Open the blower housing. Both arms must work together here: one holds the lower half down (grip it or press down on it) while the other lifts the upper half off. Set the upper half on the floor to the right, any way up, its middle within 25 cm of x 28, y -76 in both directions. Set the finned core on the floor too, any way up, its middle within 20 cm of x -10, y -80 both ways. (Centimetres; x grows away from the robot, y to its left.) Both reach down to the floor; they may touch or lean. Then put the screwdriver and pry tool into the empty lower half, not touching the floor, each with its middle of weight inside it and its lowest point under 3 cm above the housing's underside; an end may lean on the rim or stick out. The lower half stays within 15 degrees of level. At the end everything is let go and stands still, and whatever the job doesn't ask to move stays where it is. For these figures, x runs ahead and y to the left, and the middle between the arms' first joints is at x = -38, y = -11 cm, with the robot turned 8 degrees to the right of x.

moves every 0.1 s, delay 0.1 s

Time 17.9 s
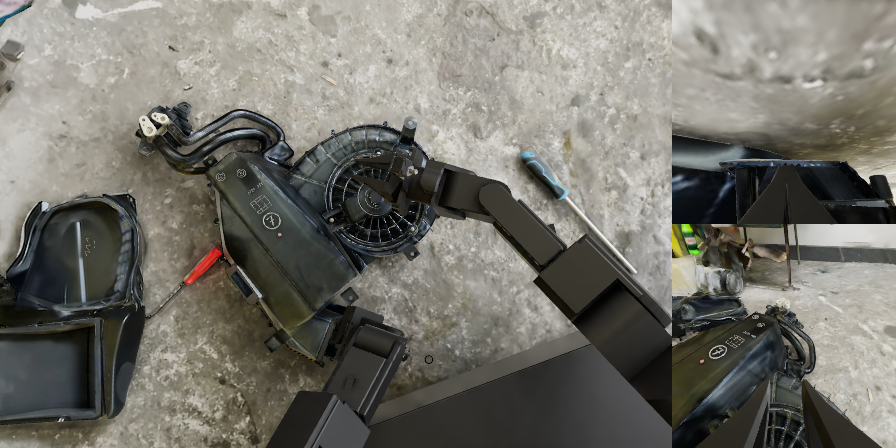C583 R503815308408528529530501595015e604777250 L494864243451585519466501406000e477776194

R511533483495499494494 L499502499
R510532485496500494500 L499502499
R510531486496500495500 L499502499
R510531485495500495500 L499502499
R509527487496500495500 L499502498
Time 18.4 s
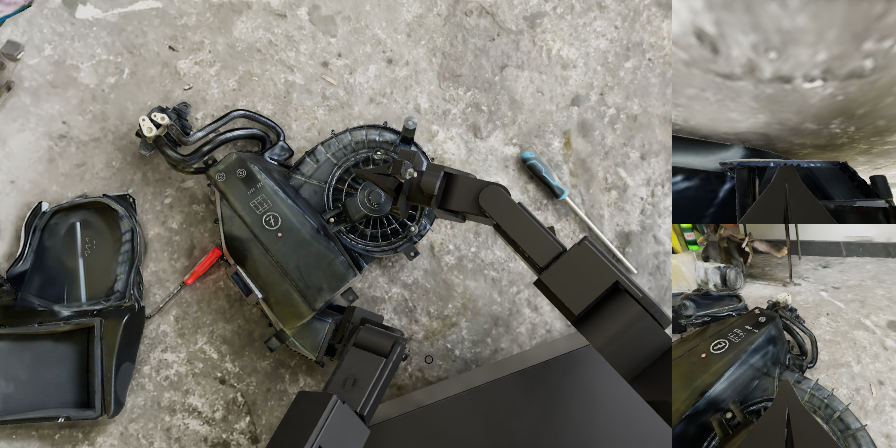C583 R503818307409530528530502595000e604777249 L494864243451585519466501406000e477776194

R506516492498499497500 L499502498
R503505499 L499502499
R503501502 L499502499
R501500502 L499502499
R500499502 L499502498
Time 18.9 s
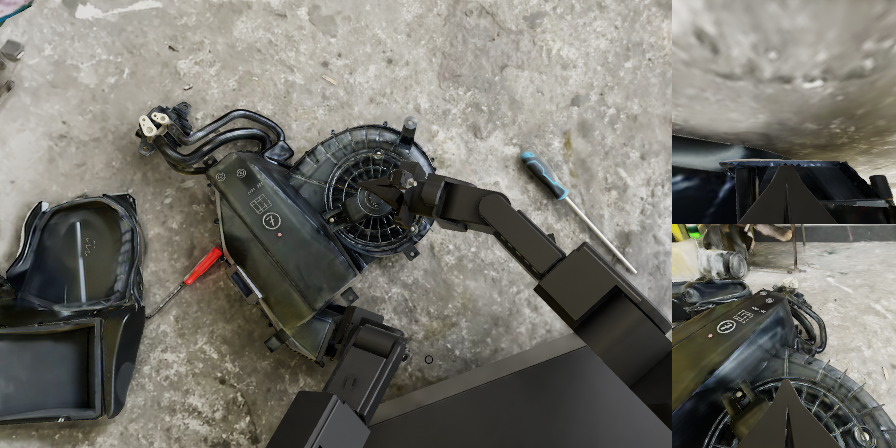C583 R505824303410534526529504596000e605778248 L494864243451585519466501406000e477776194

L499502499
L499502499
R500498501 L499502499
R500498502 L499502499
R500498502 L499502499
R504502500501500499540 L499502498
R508506498501500499540 L499502498
R512510496501500498540 L499502499
R515513495501500498540 L499502499
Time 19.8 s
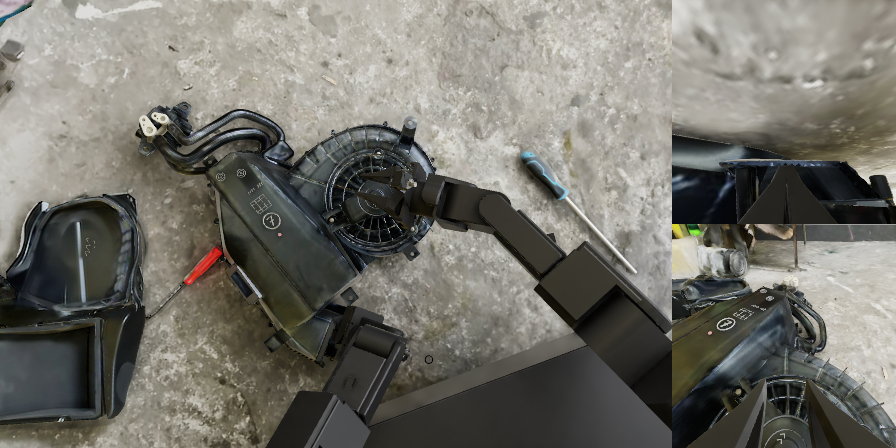C583 R505824303410535526529503596036e605779248 L494864243451585519466501406000e477776194

R515515492500500498540 L499502499
R512514492500500498540 L499502499
R510510494501500499528 L499502499
R507507495500500499514 L499502499
R507507495 L499502498
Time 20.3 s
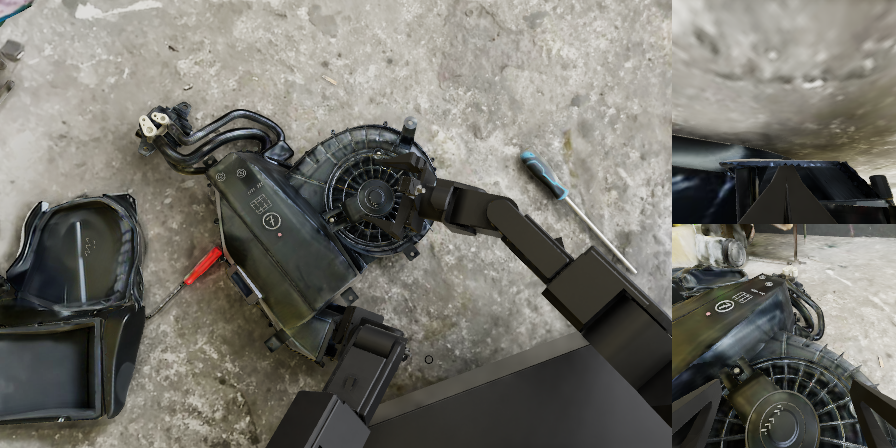C583 R509828302411536526529501596098e608780246 L494864243451585519466501406000e477776194

R508508495 L499502499
R510510494500500499500 L499502499
R510511494 L499502499
R508508495 L499502498
R505505496 L499502499
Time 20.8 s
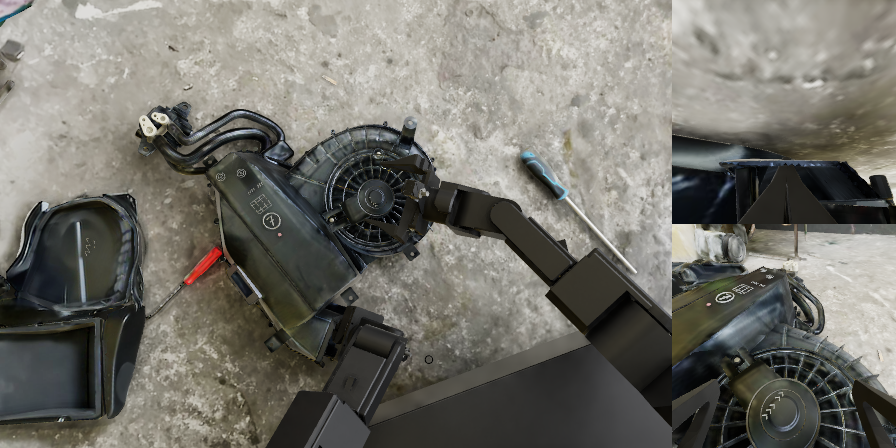C583 R512830301411537526528500596099e610781246 L494864243451585519466501406000e477776194

R504504497 L499502499
R504504496 L499502499
R504504496 L499502498
R504504497 L499502498
R502502499 L499502499
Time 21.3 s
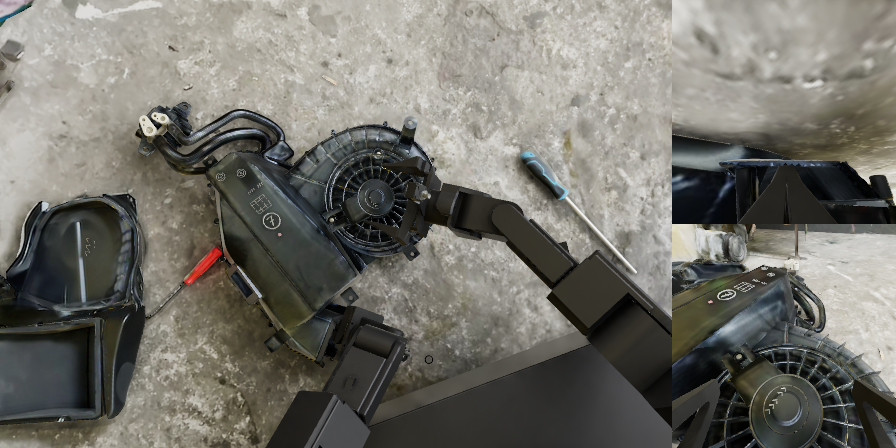C583 R512831300411537526528500596099e610781245 L494864243451585519466501406000e477776194

L499502499
L499502499
L499502499
L499502499
L499502499
R499503500 L499502499
R498506500 L499502499
R498508500 L499502499
R497508500 L499502498
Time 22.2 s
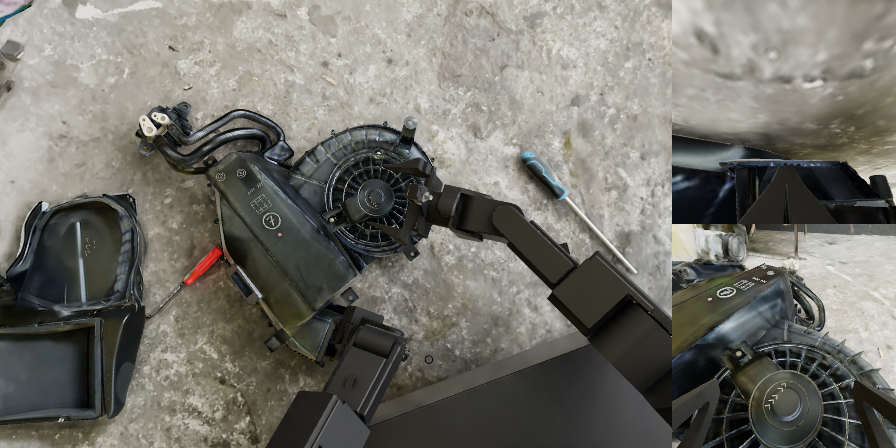C583 R513832300411537527529500596099e610781245 L494864243451585519466501406000e477776194

R494505503 L499502498
R492501504 L499502499
R489501502 L499502499
R488501500 L499502499
R489502500 L499502499
